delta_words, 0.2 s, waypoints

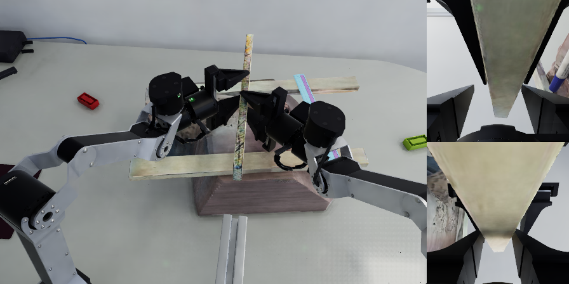R 64 500 501, -68 1 73, 0 -100 1, 38. L 63 493 540, 83 0 55, 0 100 0, 65. Camera 777, 0 79 62, 100 0 0

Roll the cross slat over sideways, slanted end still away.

R up 2 near 1 tipaway 1 close 38 L left 2 down 1 near 1 tipaway 0 open 1
